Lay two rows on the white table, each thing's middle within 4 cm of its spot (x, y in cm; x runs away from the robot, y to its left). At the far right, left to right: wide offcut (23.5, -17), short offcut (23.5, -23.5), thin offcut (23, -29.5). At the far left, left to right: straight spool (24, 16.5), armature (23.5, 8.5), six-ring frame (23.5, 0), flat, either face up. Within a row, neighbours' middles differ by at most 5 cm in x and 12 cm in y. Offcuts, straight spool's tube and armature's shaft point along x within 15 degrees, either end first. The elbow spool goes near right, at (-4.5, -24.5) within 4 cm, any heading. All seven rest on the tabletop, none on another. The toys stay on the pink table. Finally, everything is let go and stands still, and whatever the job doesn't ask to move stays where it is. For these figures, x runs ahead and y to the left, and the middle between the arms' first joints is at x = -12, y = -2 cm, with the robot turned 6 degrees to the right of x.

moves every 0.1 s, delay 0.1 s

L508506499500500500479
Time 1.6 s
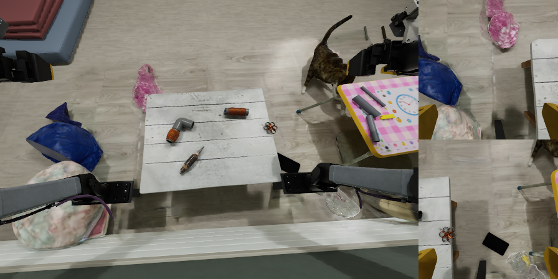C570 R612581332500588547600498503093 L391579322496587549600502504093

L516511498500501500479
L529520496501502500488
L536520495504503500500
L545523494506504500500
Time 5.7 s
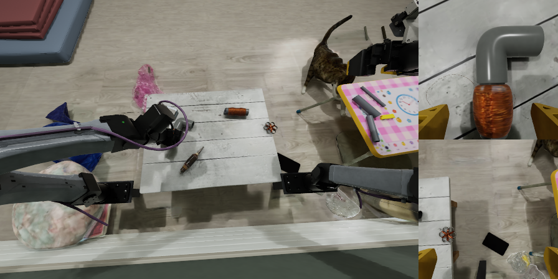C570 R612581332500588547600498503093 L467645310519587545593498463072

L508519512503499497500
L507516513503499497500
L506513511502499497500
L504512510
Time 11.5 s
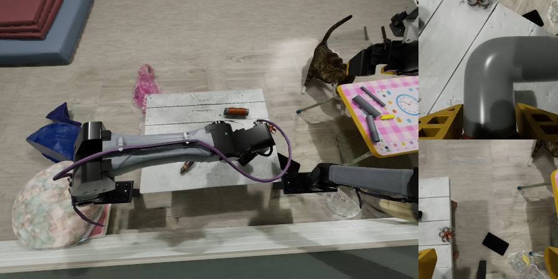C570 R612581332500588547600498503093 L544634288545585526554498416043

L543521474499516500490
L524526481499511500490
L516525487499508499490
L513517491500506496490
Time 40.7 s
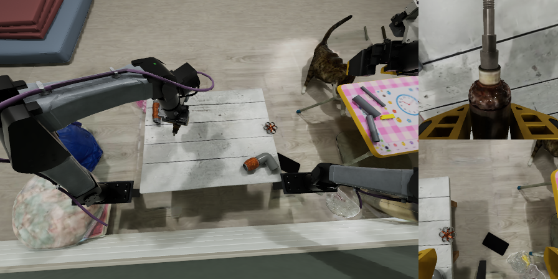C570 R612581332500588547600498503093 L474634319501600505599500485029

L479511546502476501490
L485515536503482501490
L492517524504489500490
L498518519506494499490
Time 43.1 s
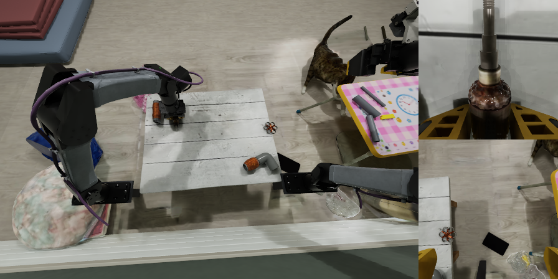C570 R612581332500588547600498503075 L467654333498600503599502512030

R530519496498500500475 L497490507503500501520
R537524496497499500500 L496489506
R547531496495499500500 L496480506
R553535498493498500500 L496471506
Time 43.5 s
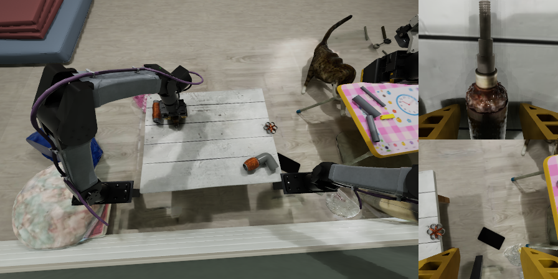C570 R625588329503591541600498496050 L468654334499600504599501512050

R560542499491497501500 L495455506
R563546499489497501500 L494442504
R564546497489497501500 L480431498504500502500
R565545496489497501500 L467423491505500503500
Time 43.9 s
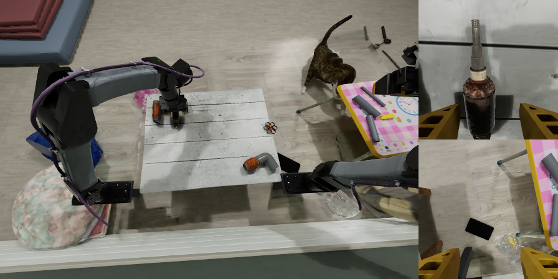C570 R644600326503595530600499491050 L470648336500600505599499512050

R567544495489497500500 L445424483509501504500
R570542495489498499500 L431430479512503505500
R570536495490498497500 L419448473513505506500
R568534494490499497500 L416461473513506507500
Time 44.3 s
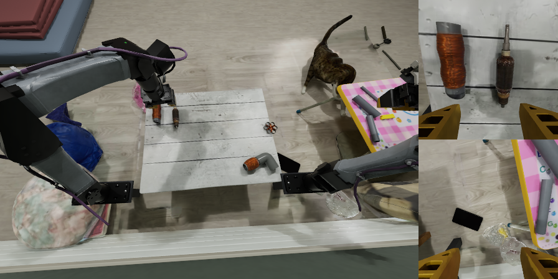C570 R668617324499599515599502489050 L454627331501599516599497514050

R560529494491499497500 L418470476514507507500
R552527493492499498500 L423471481517507506500
R539521493494498499500 L431471486518508504500
R531517494496498499500 L436471489518509504500
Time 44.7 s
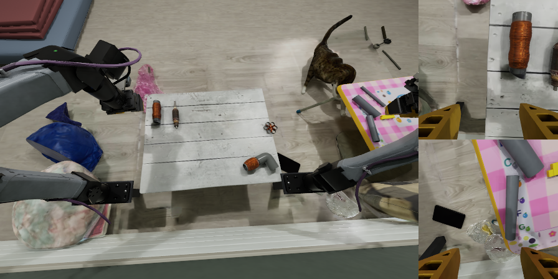C570 R685627322501600507599500487050 L428620321497597525599499513050

R522512495497498499500 L446474492516509504500
R518510496498498500500 L454479492514509504500
R512507497 L467483494510509503500
R508505498 L476485495508509502500
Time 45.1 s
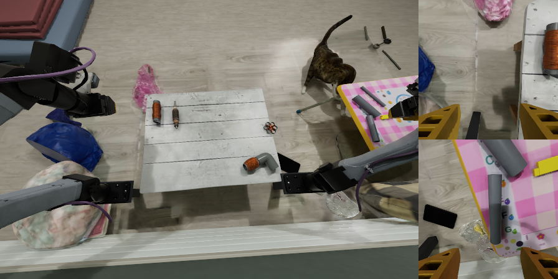C570 R691629321502600507599499487050 L410616318494593536599501512050

R503504497 L485486497506508501500
R502503498 L490488497505507500500
R502504498 L495489498505506500500
R502504498 L499490498504505499500
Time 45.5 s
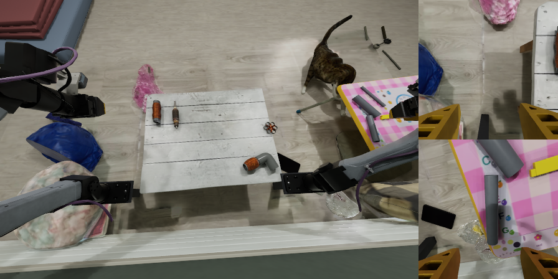C570 R691630321502600507599499488050 L405614317495592538600502509050

R502504498 L501491498504505499500
R502504498 L501491498504504499500
R502504498 L501491498504503500500
R502503498 L501491498504503500500
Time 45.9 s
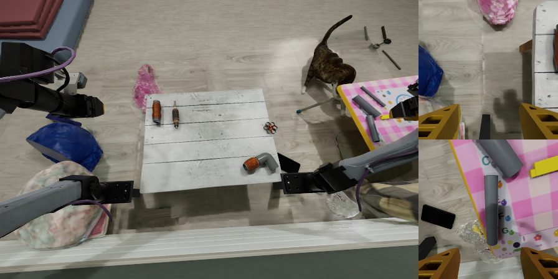C570 R691630322502600506599499488050 L405614317496592538600502507050

R501502498 L501491498504503500500
R500501498 L501491498504503500500
R500500498 L500491498504503500500
R500500498 L500491498504503500500
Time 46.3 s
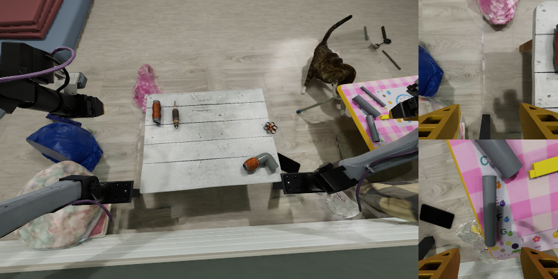C570 R692631322502600506599499489050 L405614317496592538600502506050

R500500498 L501492498503502500500
R499500498 L500494499
R499500498 L500495499
R499500498 L500495499
R499500498 L500495499
R499500498 L500495499
R499501498 L500495499
R498501498 L500495499
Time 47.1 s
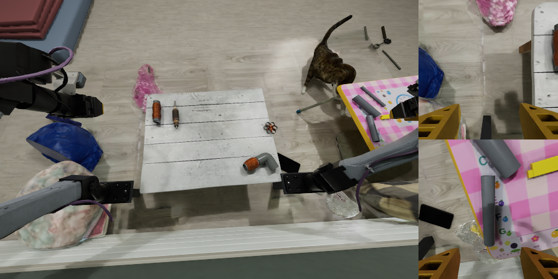C570 R692630321502600506599498489050 L406613317496592540600502505050

R498501499 L500496499
R497501499 L501497499
R497501499
R497501499
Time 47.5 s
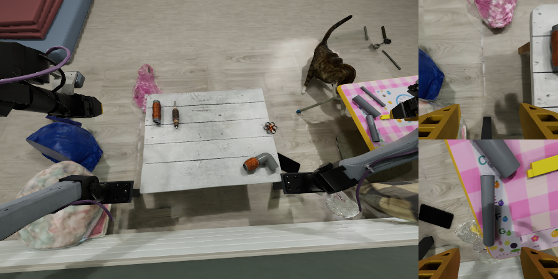C570 R692630321502600506599499488050 L406612317496591541600502505050

R497501499
R498501499
R498501499
R498511498
R498521497
R498536496
R499546495499499500500
R502545498
R505542501
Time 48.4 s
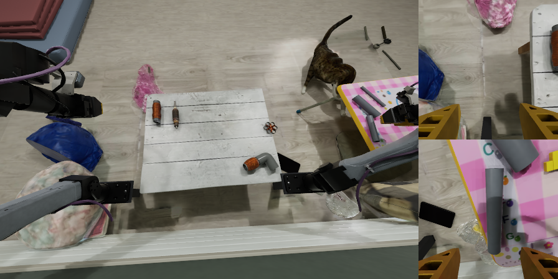C570 R690641319499600503599502489050 L406612317496591541600502505050

R506536503502499497500
R505533503502499498500
R504528502
R502525501
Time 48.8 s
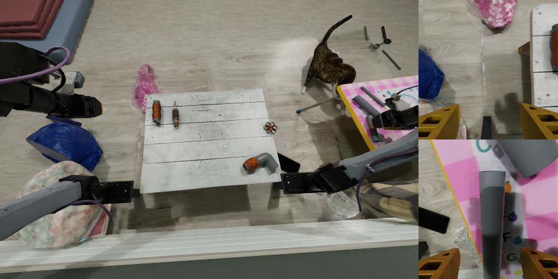C570 R692650320500600504599500490050 L406612316496591541600502505050

R500522501
R499520500
R498519500
R497518499
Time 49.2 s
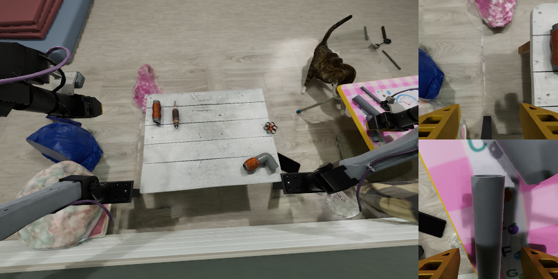C570 R692655320501600505599499490050 L406612316496591541600502505050

R497512499
R497507499
R497505499
R497505499
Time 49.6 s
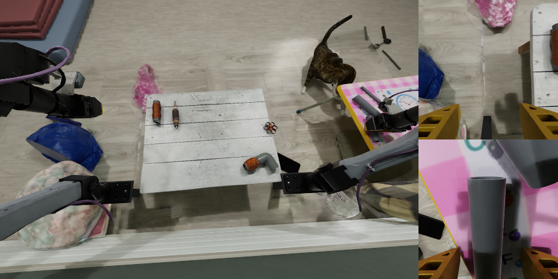C570 R693656320501600505599499490050 L406612316496591541600502505050

R497505499
R497505499
R497505499
R497504499
R497503499
R497503499
R497503499500500500460
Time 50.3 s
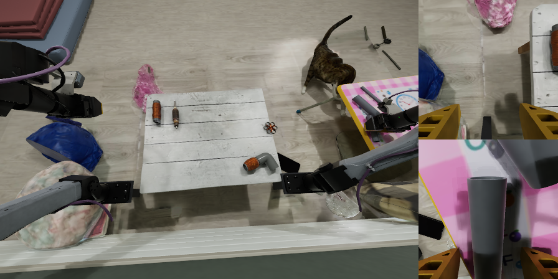C570 R692656320502600505599499490050 L406612317496591541600502505050

R497503499500500501460
R496501499500501501468
R496501499500501501479
R496501499500501501479
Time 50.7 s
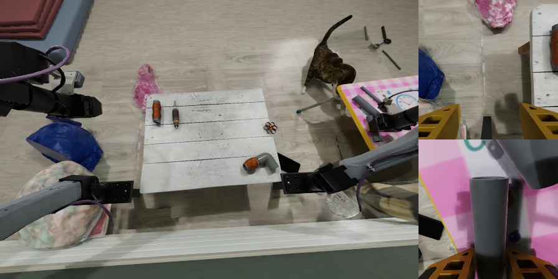C570 R693656320502600505599499490022 L406612317496591541600502505050

R496501499500501501479
R496491499
R496481499
R497463499
R496445500
R483427504
R468416507501500498490
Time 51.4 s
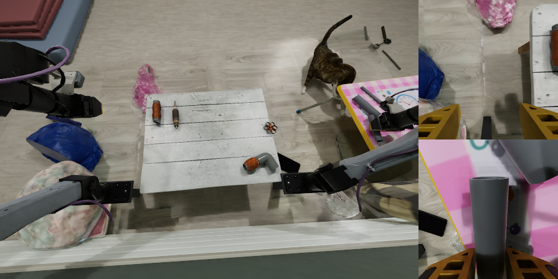C570 R692652320500600504600500490022 L406612317496591541600502505050

R442425509501499499490
R423440516501498499490
R409464516500497501490
R405482512498499503490
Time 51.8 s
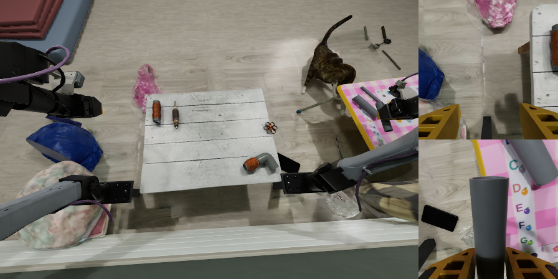C570 R674633326503600507600497496022 L406612317496591541600502505050

R410488511498501502490
R415487513500502500490
R419485515502502498490
R420485516503503497490
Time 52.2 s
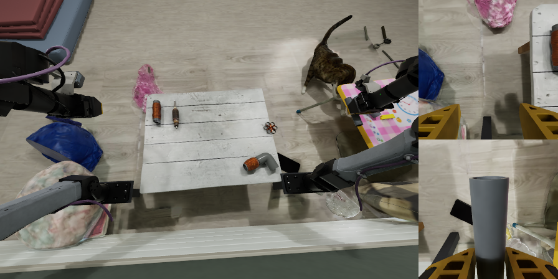C570 R644633330498600502600502504022 L406612317496591541600502505050

R422486517503503497490
R422487518504504497490
R423488518504504497490
R423488517504505497490
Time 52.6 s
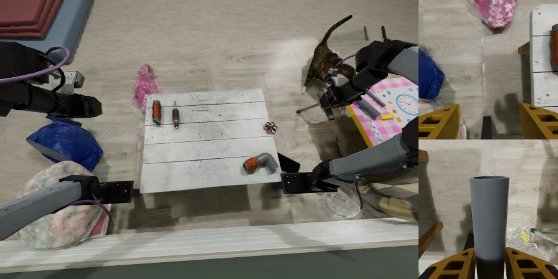C570 R616633336498600501599501510022 L406612317496591541600502505050

R423488518505505498490
R424488521505505498490
R423487526505505499490
R422489527505505499490
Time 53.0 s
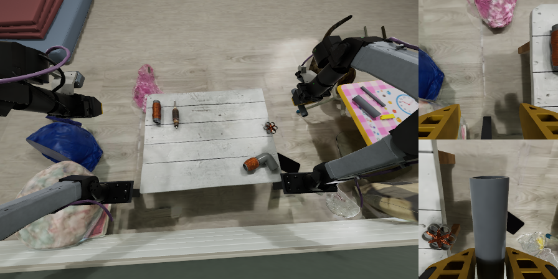C570 R590632340499600502599500515022 L406612317496591541600502505050

R421490524504505499490
R422491521503504499490
R424496519502504499490
R427502514500504498490
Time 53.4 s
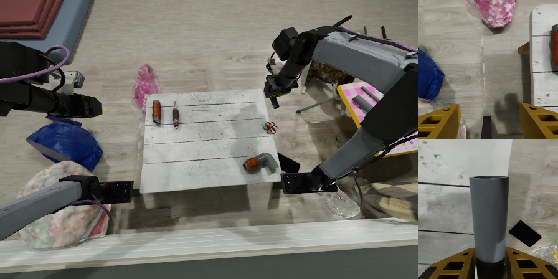C570 R565632348498600506598501518022 L406612317496591541600502505050

R442513509499505497490
R454521505499505497490
R475526502500505497490
R485527504502505498490
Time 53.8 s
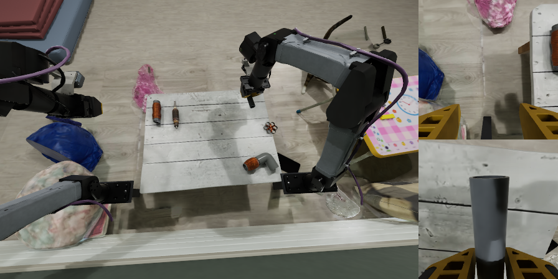C570 R546641350500600502598500518022 L406612317496591541600502505050

R491523507504504500490
R494525506504503500490
R495524503503502499490
R495522504503502499490
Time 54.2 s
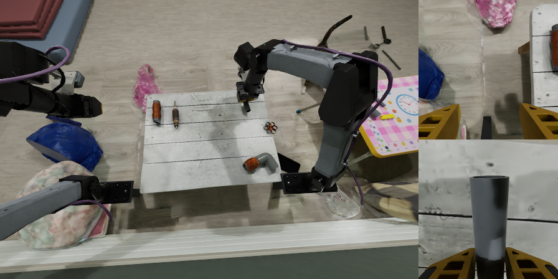C570 R545648351500600502599500517022 L406612317496591541600502505050

R494518504503502499490
R494515503503502500490
R495512502503502500490
R496511501503502499490
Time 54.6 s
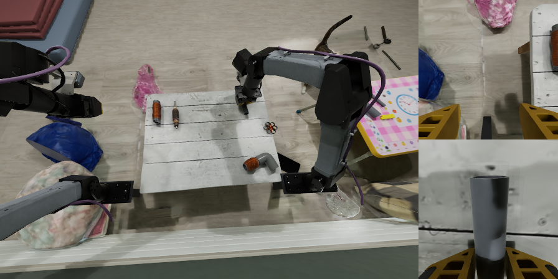C570 R545654351500600503599500516022 L406612317496591541600502505050

R495505502502502499490
R495500502
R496499501
R495498502
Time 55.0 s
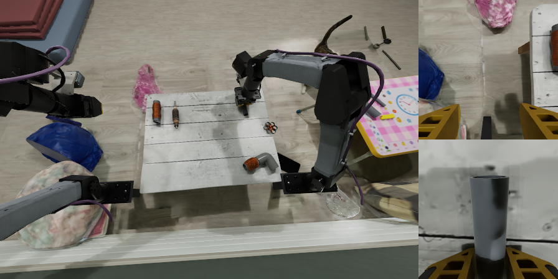C570 R545655351500600503599500516022 L406612317496591541600502505050

R495498502
R495498502
R495498502
R495498502
R495498502
R495498502
R495498502
R496498502
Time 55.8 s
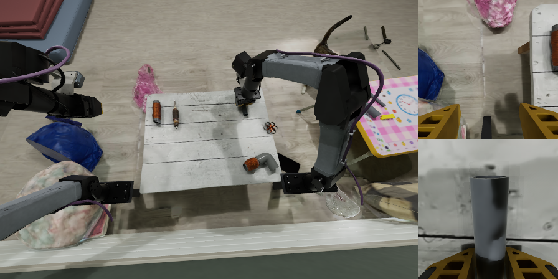C570 R544655351501600504599499515022 L406612317496591541600502505050

R497498503
R498498503
R498497503
R499497503
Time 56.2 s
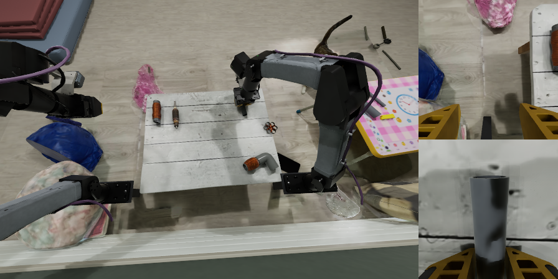C570 R544655351501600504599498514022 L406612317496591541600502505050

R499497503
R499497503
R499497503
R499497503
R499497503
R499498503
R499498502
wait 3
R500495501501499500540
